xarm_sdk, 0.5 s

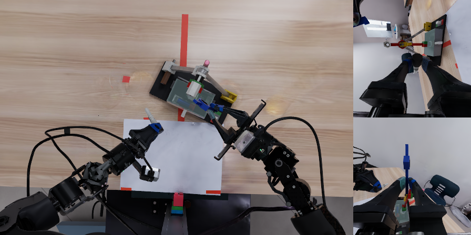R 309 -53 317, 57 82 9, 78 -57 27, 6. L 264 70 186, 63 -69 -36, -32 20 -93, 22. Camera 222 20 1209, 7 0 -100, 4 -100 0
right.set_servo_cartesian([308.6, -52.6, 317.5, 70.9, -73.7, 163.8])
right.set_gripper_position(50)
left.set_servo_cartesian([264.5, 70.0, 186.2, -111.3, -5.5, -135.5])
left.set_gripper_position(197)

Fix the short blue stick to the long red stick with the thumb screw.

right.set_servo_cartesian([308.7, -53.4, 315.8, 71.1, -74.0, 163.4])
right.set_gripper_position(0)
left.set_servo_cartesian([264.8, 61.4, 221.0, -110.3, 6.9, -152.4])
left.set_gripper_position(0)
